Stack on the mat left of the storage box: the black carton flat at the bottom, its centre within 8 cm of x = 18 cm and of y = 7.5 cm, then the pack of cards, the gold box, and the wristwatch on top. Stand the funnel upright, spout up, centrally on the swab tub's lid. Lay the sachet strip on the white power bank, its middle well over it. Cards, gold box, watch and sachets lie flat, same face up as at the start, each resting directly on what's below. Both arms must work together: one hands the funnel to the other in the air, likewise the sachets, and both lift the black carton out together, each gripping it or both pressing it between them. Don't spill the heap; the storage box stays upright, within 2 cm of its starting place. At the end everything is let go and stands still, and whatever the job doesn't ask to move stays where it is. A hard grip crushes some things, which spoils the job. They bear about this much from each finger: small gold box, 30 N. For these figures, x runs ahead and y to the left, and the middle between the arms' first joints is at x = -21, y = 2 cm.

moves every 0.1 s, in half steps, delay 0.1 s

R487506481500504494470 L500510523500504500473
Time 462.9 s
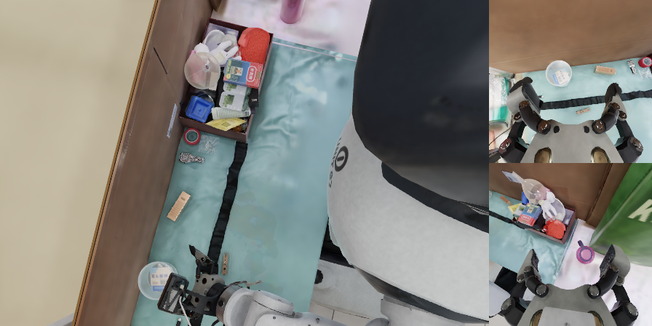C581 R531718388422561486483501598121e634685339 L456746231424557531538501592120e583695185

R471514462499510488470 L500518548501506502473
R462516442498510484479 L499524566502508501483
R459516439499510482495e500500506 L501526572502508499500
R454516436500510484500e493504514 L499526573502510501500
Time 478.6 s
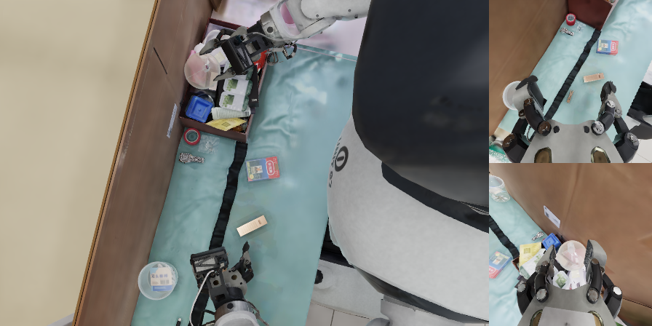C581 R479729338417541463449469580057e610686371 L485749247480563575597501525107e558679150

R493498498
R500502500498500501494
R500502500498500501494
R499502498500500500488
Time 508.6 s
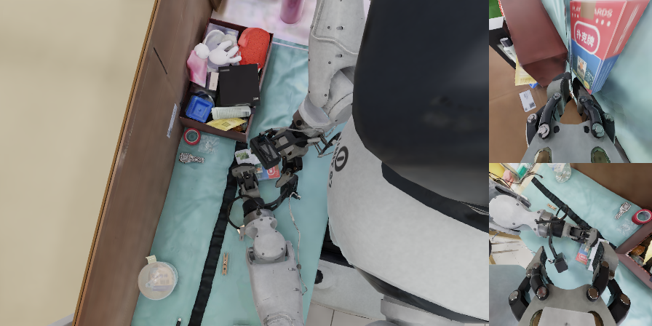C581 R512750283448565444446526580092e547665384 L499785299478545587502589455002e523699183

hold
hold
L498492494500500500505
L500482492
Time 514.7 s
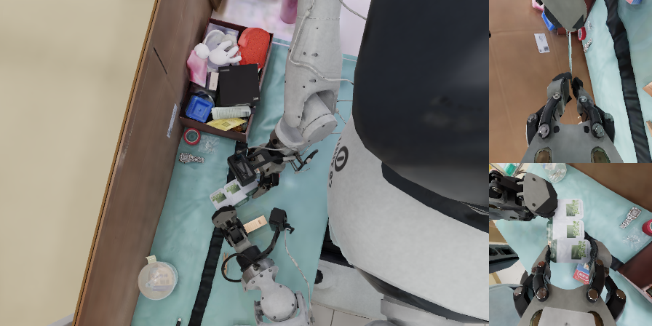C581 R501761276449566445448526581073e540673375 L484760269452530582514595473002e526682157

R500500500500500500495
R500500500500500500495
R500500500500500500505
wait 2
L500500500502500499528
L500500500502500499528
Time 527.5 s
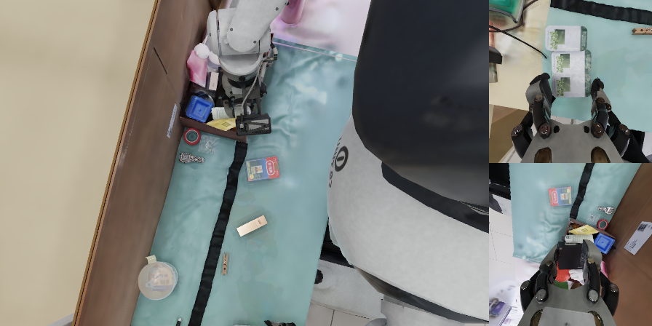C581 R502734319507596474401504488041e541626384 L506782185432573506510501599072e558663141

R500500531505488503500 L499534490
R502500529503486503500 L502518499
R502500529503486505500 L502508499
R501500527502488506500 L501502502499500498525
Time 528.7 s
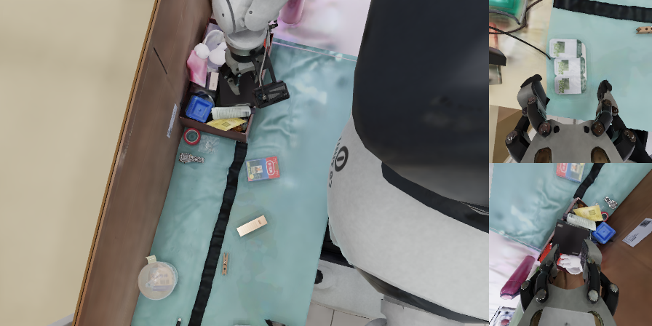C581 R502735335503598481409495459041e550625388 L505779184432573507513503599094e556660140

R501504512499490504500 L492460546499524496490
R502504514500488506500e501480496 L487470559495534495490
R503502510501492504500e493474489 L487480545497522497490
R503502512501492504500 L487480545499522496490
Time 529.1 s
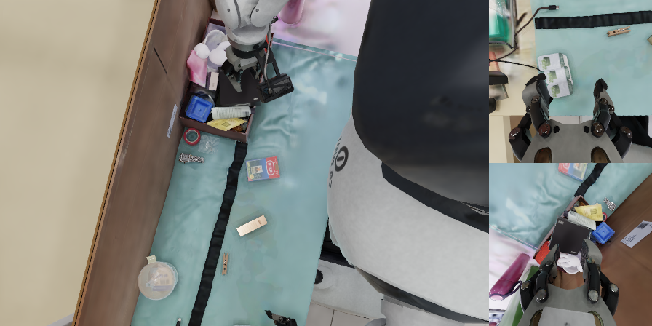C581 R503735337501598480412492453041e551624389 L504771194436575517531505595081e549654137

R501502512500488506500 L487476559497534495490
R502502508499492502500 L485480543498522499490
R500502506499492502500e497486495 L487480543498522499490
R499504511500490506500e498484494 L488478557497532495490
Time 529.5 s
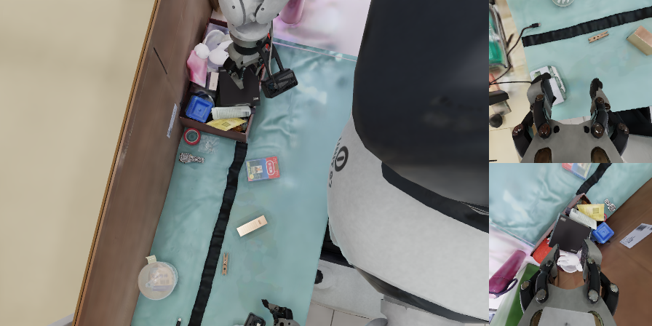C581 R503736338500598480416489447041e552623389 L502768204442578525547506588066e543652137

R499504513501494504500 L485480545499522498490
R502502508499492504500 L485480545498522499490
R501502510500488506500 L488478557495534495490
R502502508499492504500 L485478545499522498490
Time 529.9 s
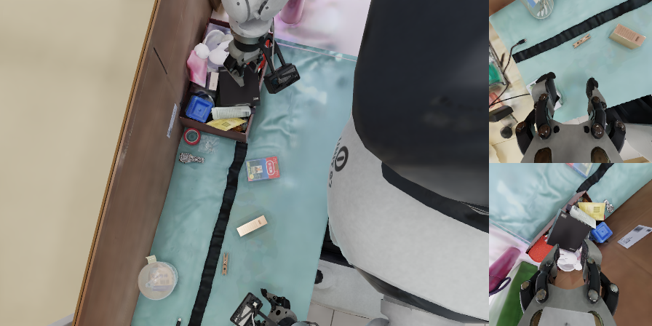C581 R502736341497598480420485441041e553621388 L501765214451580534564507577052e539651137

R502504506499492504500 L485480543498522499490
R500504506498490507500 L488478557495532495493
R502504506499494502500 L483478544499522498500
R502502506499492502500 L482476546500522500500
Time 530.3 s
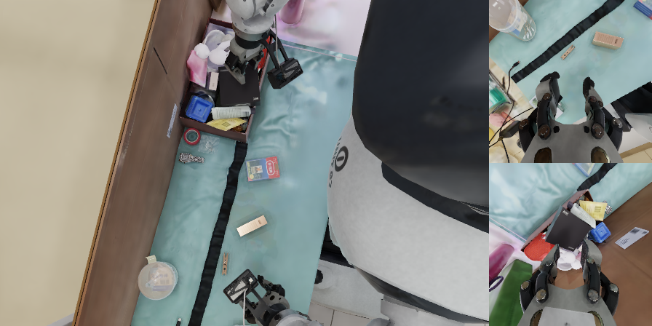C581 R502737342495598479425482437041e554621389 L500761224460582540577507563041e537652138

R500504508498488507500 L487476558495532497500
R500504508499494504500 L482478546499522498500
R502504508499494502500 L480476547499522498500
R500502508498488507500 L484476556495532497500
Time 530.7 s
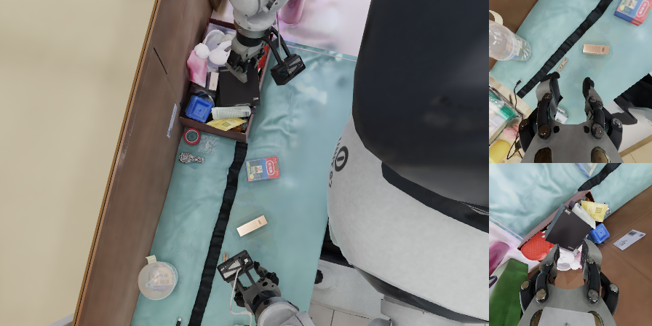C581 R502737343493597477429479432041e556621390 L499758233470585544587506548040e535655139

R500504508499492504500 L480476547501522502500
R500504508499494504500 L480476547500522500500
R498504509498490507500 L486476556495532495500e493560527
R502504508499494502500 L481478545498520501500e495546520
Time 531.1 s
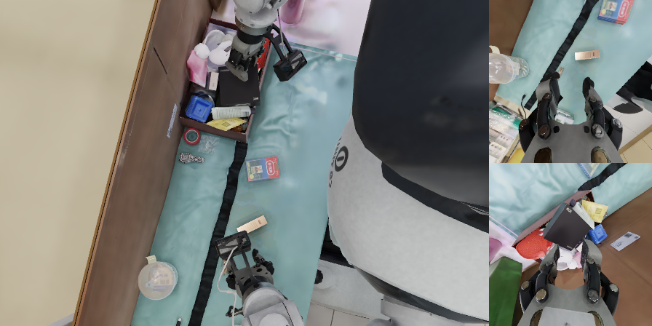C581 R502738344490596475435475428041e557621390 L498754242482587546596504529040e533662142

R500504508499494504500 L477478546500520500500
R500504508498488507500 L486478554495534497500
R502504508499492502500 L481478545500522500500
R500504508499494504500 L483480546499522502500
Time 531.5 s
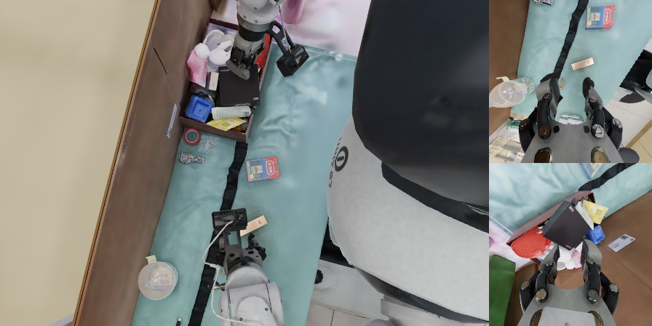C581 R502738345489596473441472424041e558622391 L496750252492588547599503511040e530672148

R498504507498490507500 L490482556494532500500
R502504506499494502500 L488482549499522502500
R500504506499492504500 L487484545499522504500
R500504506498488507500 L494484553495534505500
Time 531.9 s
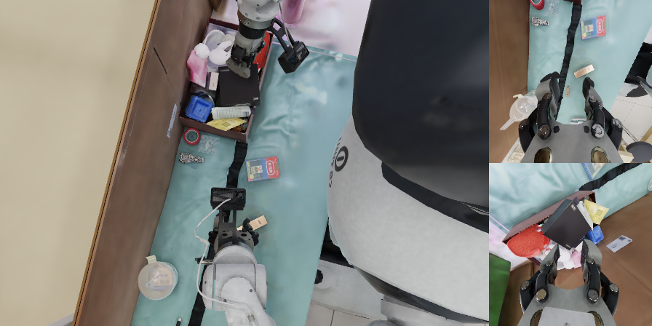C581 R501739346487595471446469422041e559622391 L495747260499589545600504494040e523680156

R501506510498488507500 L491478573496538509500
R501506510498488507500 L493480572497536513500
R503506510498488507500 L498482571498536515500
R502504508498488507500 L500486568496536516500
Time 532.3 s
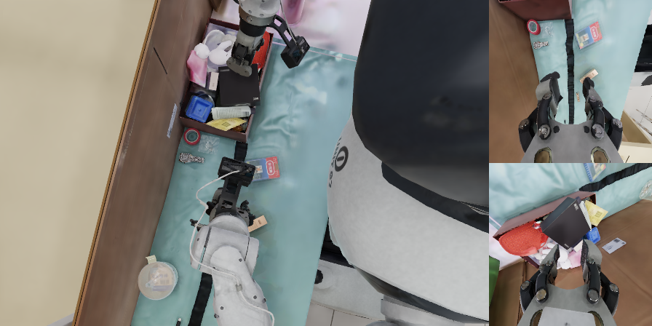C581 R501740347484593468456464418041e560622391 L495744272505591542594510468040e514686168

R500504508496488507500 L502488568496536518500
R500506508496488507500 L503488565499536519500e443486557
R501508510498488507500 L507490564499534521500e439476552
R504508507498488507500 L502490562498534523500
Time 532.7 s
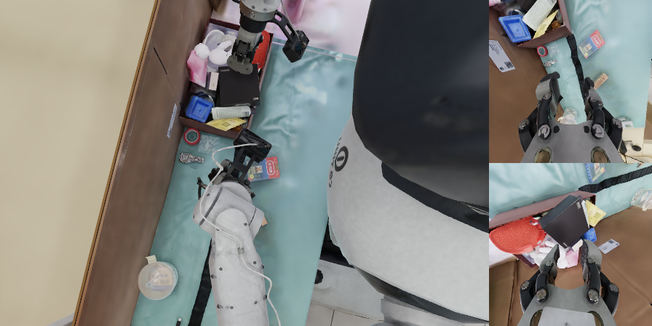C581 R500740348481591464466460415041e561623392 L496742285503592540581520446040e506687181

R503508510498488507500 L508492562499536521500
R505508509497488505500 L507494562499534521500
R503508510497488505500 L508500560501534520500e456472553
R504508507498488507500 L508500560504534522500e453462550
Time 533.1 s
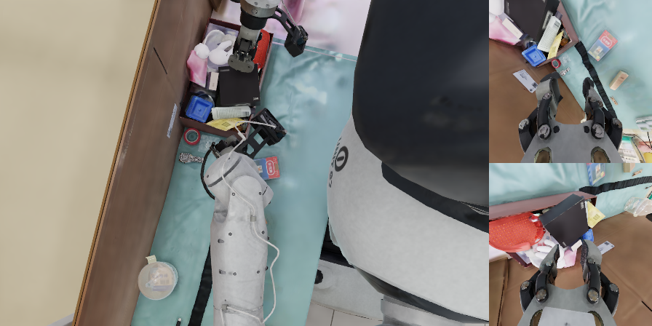C581 R499741349480589460476456413041e561624392 L497741297499592539562532428040e499686192

R504510507498488507500 L500504554502534524500
R504510507498488507500 L506506554502534522500
R503508510498488507500 L506510552504532522500
R503508510496488507500 L506512552506532523500e468460542
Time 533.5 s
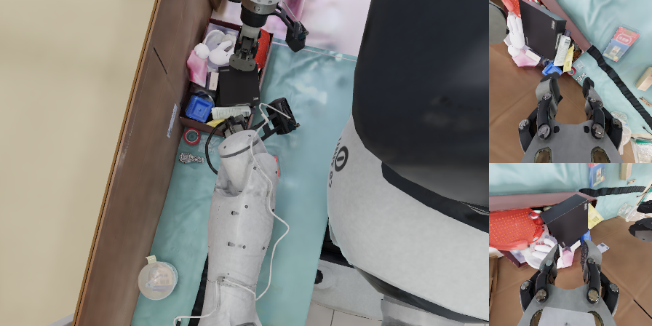C581 R499742350478587456488453413041e561626392 L498742310493590544533544416040e492680202

R503508510498488507500 L505516550506530521500e462448543
R505510509497488505500 L499516548507532525500
R503506505499492502500 L499510527504520514500
R502506506501494502500 L504510522501516510500e481464530
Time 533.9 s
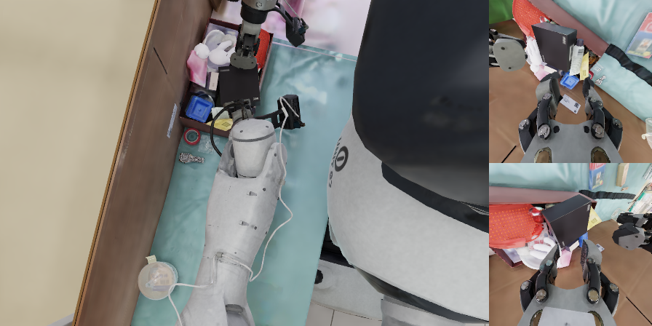C581 R499743351478585452496450413041e561627393 L498745319490586550512551415040e487674209

R501504504499492504500e505512503 L500508531504518515500e479458537
R502506506499492504500e505512503 L500508531505520517500
R503506503 L500508515500512508500
R503504503499496502500 L499506513502508506500
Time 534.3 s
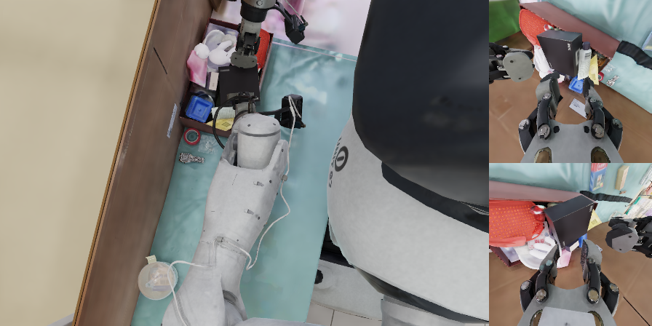C581 R499743351477584451502450414041e562628393 L499746324489584553498554416040e484668215

R503502503499494502500 L498504517502510508500e491476521
R502504506 L502506516502510508500e492474523
R501504504500496500500 L499502513502508508500
R502504501 L500504508502508506500
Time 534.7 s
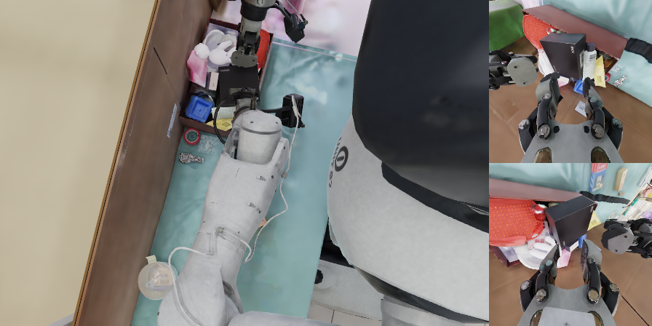C581 R498744352477583449505449414041e562629393 L499747328489582556490555417040e484665218

R502504501501496502500 L501502510501506504500
R502504501 L501504510499506504500
R501502502499496502500 L501502510501506504500
L500502506501504504500
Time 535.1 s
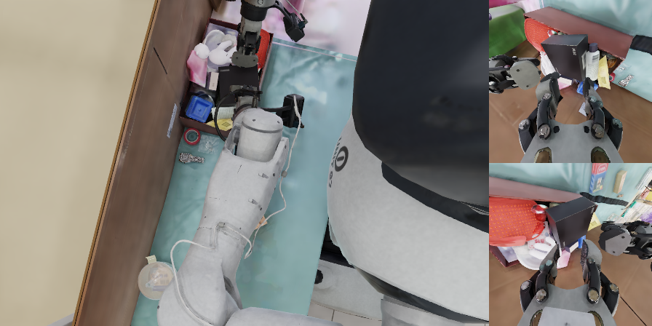C581 R499744352478583449507449414041e561629393 L499748330489581557484555418040e483664220

hold
hold
hold
hold
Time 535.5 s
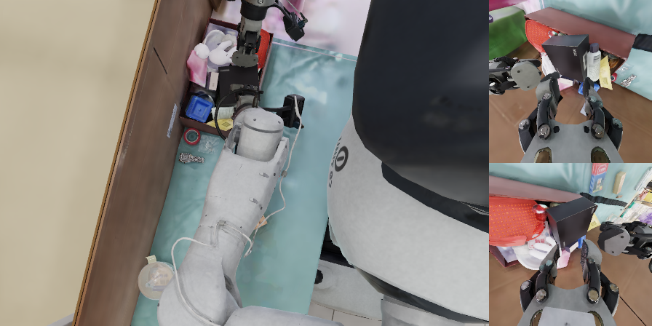C581 R499744352478583448508449415041e561630393 L499748330489581557483555418040e484664221

R496514501500494500500 L501512504501494502500
R494528502500488500500 L504526507501490502500
R494536502500486500500 L514534507499488498500
R496536501500486500500 L512534507498486501500
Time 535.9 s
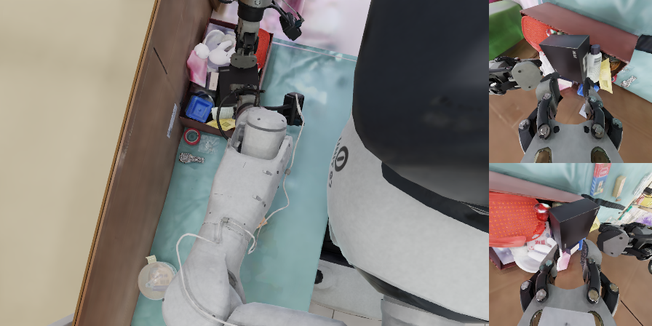C581 R497748352481582446514448416041e556632392 L499752331484581557487555418040e486667223

R498530499501492498500 L508528508500492500500
R500524494 L507524511
R501514487 L501516510
R502508485 L503508512
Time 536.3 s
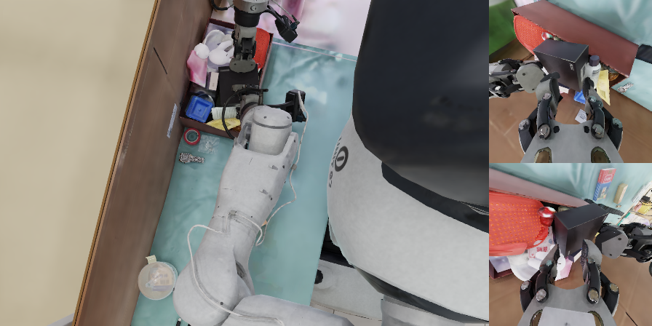C581 R497752351483583446517449416041e551634390 L500756333482581556490555417040e488671225

R502500485 L503500512
R502498485 L501496512
R501496487 L501494512
R502492485 L502490514
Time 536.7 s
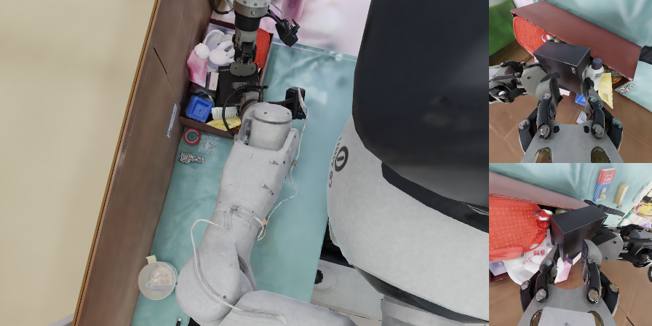C581 R497753350483583447516449415041e551634390 L500757334482581555490554417041e489671227

R502484485 L502482514
R502478485 L503474512
R504464484 L505458511
R504454484e534484511 L505448511
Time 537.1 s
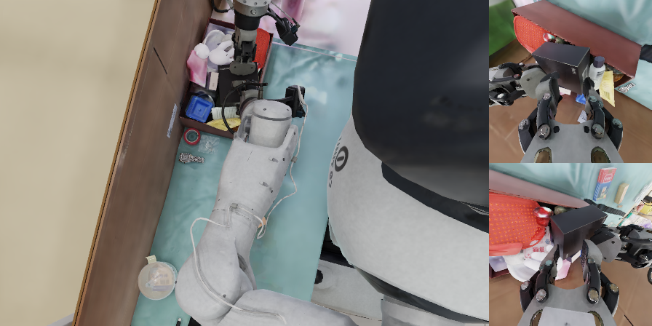C581 R497751350483584448516450415042e553633391 L500755335482582554490553416041e489670228

R500448485e539484512 L501442512
R500448484 L501442510
R502446483 L503442510
R504448484 L505442511e485466506
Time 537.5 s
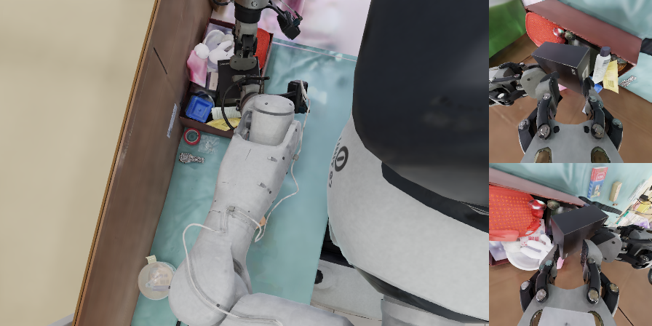C581 R497742350483584448516450415042e559629392 L500746335482582554490553416041e487667227

R502466485 L503460512e488470508
R500484485 L501478510
R506494484 L505490509
R506494484 L505490509
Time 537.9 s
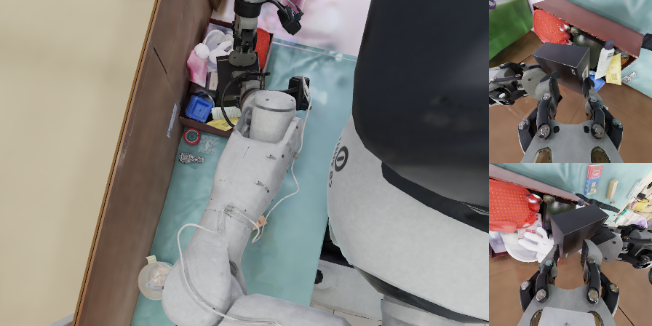C581 R497737350483584448516450415042e562627393 L500741335482582555490554416042e485663226

R506494484 L505490509
R506494484 L505490509
R506494484 L505490509
R506494484 L503490510
R498496461496498501500 L496490486
R492496438495500503500 L488492464502502501500
R487496421495502503500 L481494445501504504500
R487496414494502502500 L479492439501506504500
R488496416494500502500 L480492441502506501500e479464446
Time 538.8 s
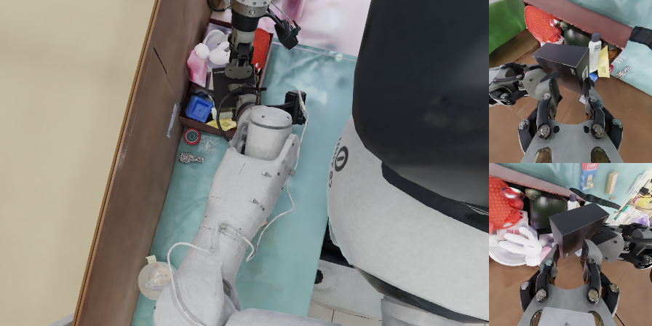C581 R494738341479583448514450414042e558627392 L497741326481582555488553416042e482661219

R490496416495500503500 L480492441503506503500e483464445
R489496414495502503500e471516491 L477492438502506506500
R492498415e469518492 L479492439
R490496416494500502500 L478492442501504502500
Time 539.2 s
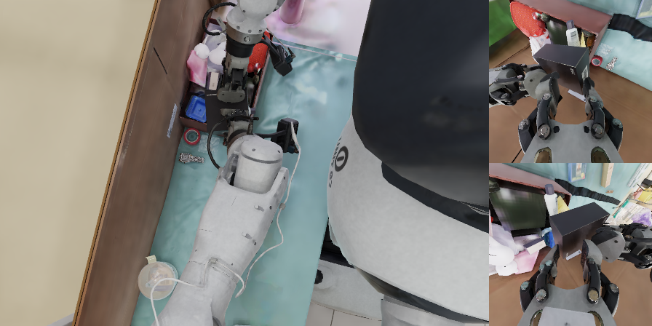C581 R490738327475582449513450414042e552629390 L492742312482582555483552416042e479655206

R487496414495502503500 L477492440501506504500
R490496416494500502500 L480492441503506503500
R492498415494500502500 L482494441503506503500
R489496414495500503500 L479494439501506504500
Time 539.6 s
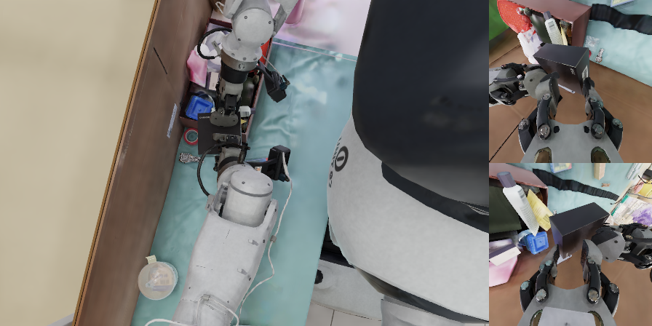C581 R485738314472581449511449414042e544631386 L487742298482582555479551417042e479649194

R492496415494500502500 L480492441
R490498416496500501500e460530476 L478494442503504503500e518482435
R487502414497500503500e462536473 L477498440503506503500e522484434
R488502416495502503500 L480502441502504501500
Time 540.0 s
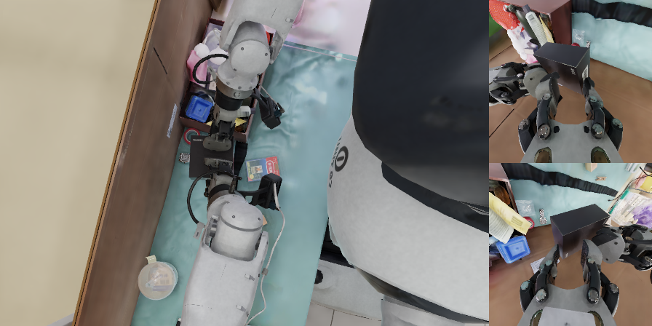C581 R481739300468580449509450414042e535635381 L482742285481581555475550417042e481644182

R485512421494500502500 L479512446501504502500
R483522424494500502500 L480522449
R483526428 L479524452502504501500
R485536436 L481534460
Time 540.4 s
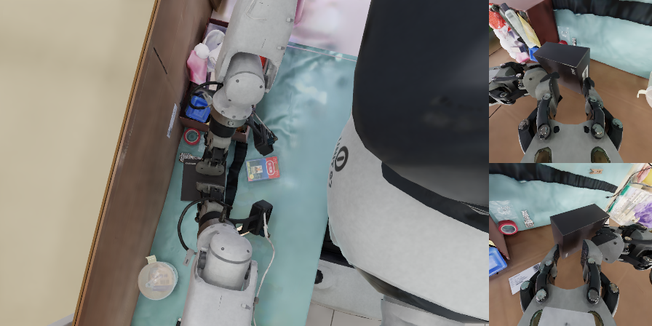C581 R477743287466579449508449414042e527642374 L478746272482582555472549417042e485642173

R482546441 L478544465
R485548446 L481548470
R486548448e481556460 L482552472
R486552448e485560459 L483556474e507532496
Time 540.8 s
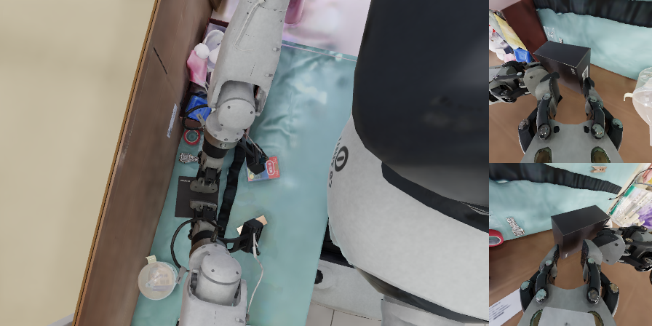C581 R472753279465579449508449414042e521651365 L473756264482581555471549418042e487644170

R489552451 L485556475e506534498
R490554455 L488558480
R489560459 L488562485
R495550466 L495550491
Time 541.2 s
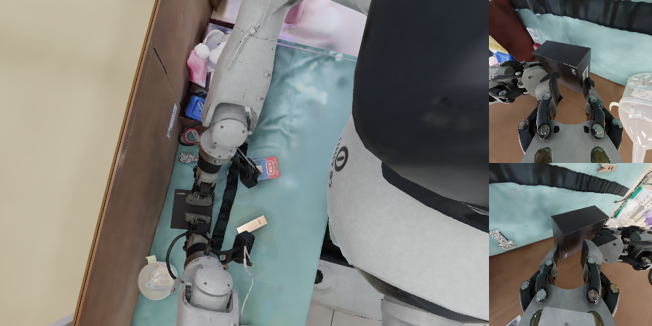C581 R469765273465579449508449415042e519661357 L469768258481581555471549418042e488650171

R502548477 L502548499
R504554484 L505554509
R507546488 L507546511
R507528488 L505528511
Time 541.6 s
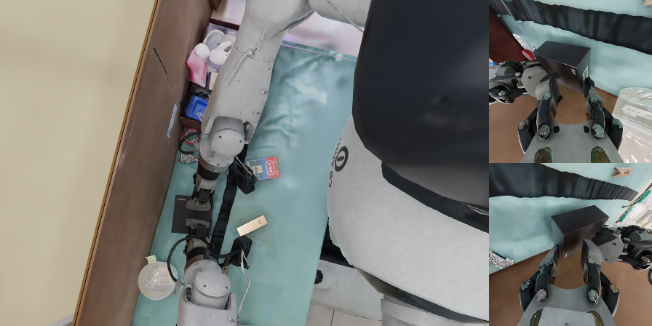C581 R468777271466579449508448415042e518669351 L468779256482582555471549418042e487656174

R503510487 L503510512
R505500486 L503500512
R506496500 L502498499
R508498512 L501502489
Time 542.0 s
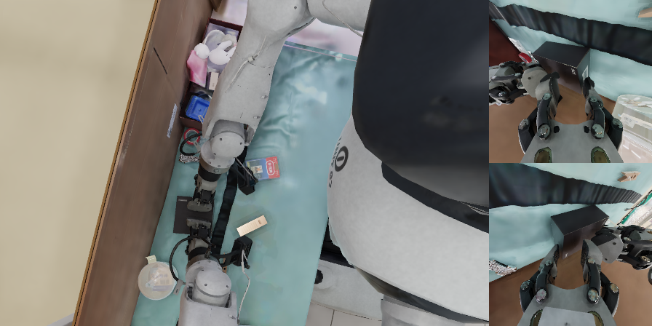C581 R468780271466579449508448415042e519671350 L468782255482581555471549418041e488659176

R506480513 L503482487
R501462512e505480532 L507462488
R517444518508498498540e503460543 L514428490499496496500
R536436525515498494540 L521410484496492493500e526446437
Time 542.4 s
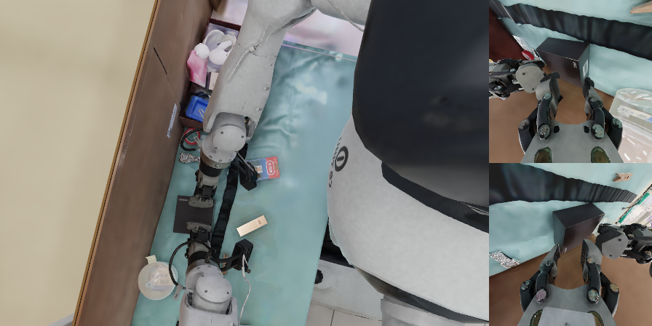C581 R470775273467579449509449415047e520668354 L469777253482581555472550418040e489655172

R553462527520496490532 L520420474494484487500e533452437
R562492529526494489514 L519434472493478481500
R549506520518494491505 L513460480494484485500
R548508518518494489500 L511468480494484487500
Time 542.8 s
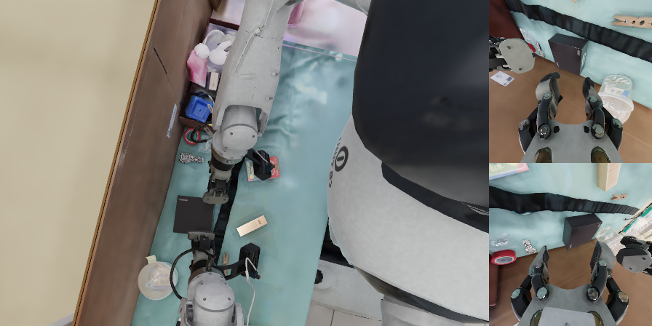C581 R481769280474589462508462408084e519660359 L474763247485586548488547412040e494646161

R557514528525494487500 L516470469491478482500
R550510516518494491500 L513474478494484485500
R548510516518494491500 L511474478494484487500
R559514527524494487500 L516472469491480482500
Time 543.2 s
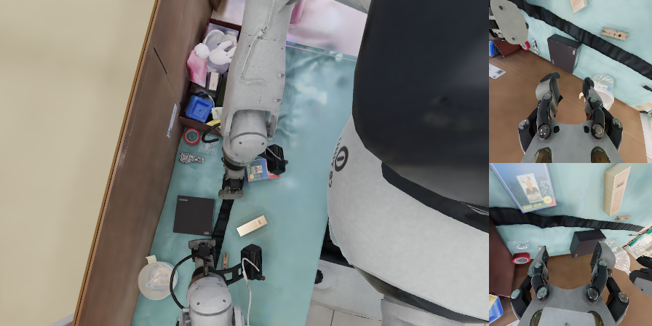C581 R490772285482595476508477403084e518658357 L477758240489591541505541409040e498642156

R548510518518494489500e496502493 L513476478494484485500
R548510518518494491500 L509474479494484487500
R560514523524496489500 L514470469491478482500
R554512514518496489500 L511474478494484485500
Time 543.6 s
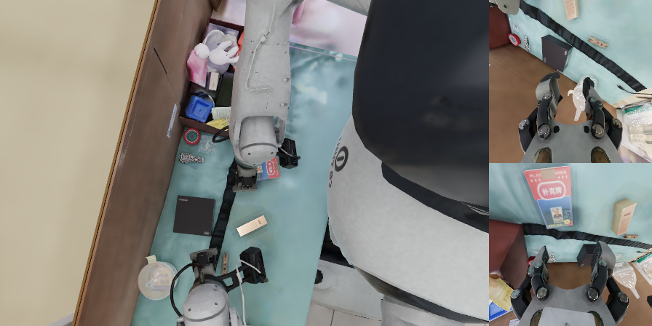C581 R499774290488599489510490401084e517658356 L480754235495594534520535408040e501640153

R545512513514494490500 L508478483495488489500
R543512520518496491500e483488467 L511480478492486488500
R544510517516496491500e479486462 L509480481495486489500
R531506514513494494500 L507482486495488491500
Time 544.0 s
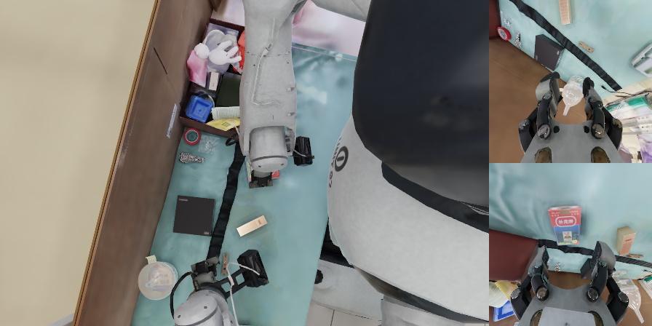C581 R509776293496600500512501401084e515658351 L483750230501596529533527410040e504638150

R516504512507498496500 L507484486495488491500
R507500502 L505484488496490493500
Re487478476 L503486489497492495500
Re484474471 L504488493498494494500
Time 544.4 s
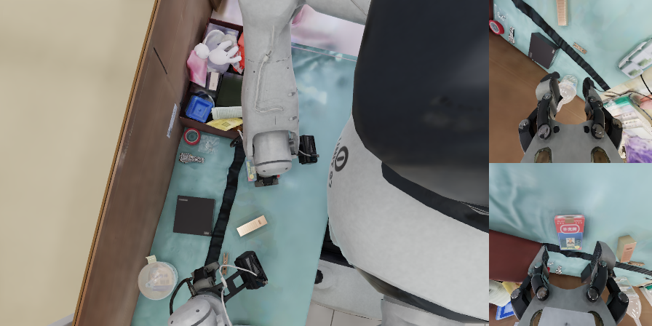C581 R512777294498600504513504401084e513657348 L484747226505597526541521412040e506637149

R495500505 L504492493499494496500
R497500505 L504492493499494496500
L505492495497496497500
Re488478472 L503492495497496497500e497486503
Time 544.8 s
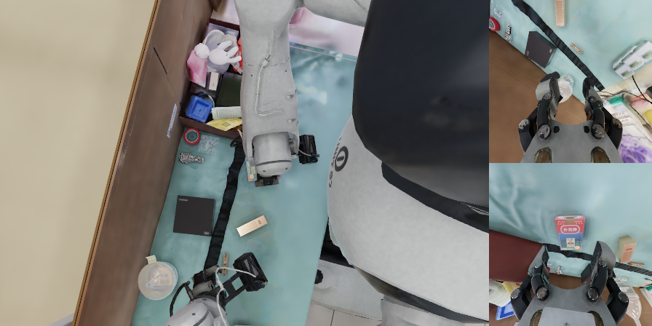C581 R512777295498600505514505401084e511654345 L485746225507597524546519413040e507636148

Re487476468 L503492497499496496500e495484503
R495500505 L501496498
hold
hold
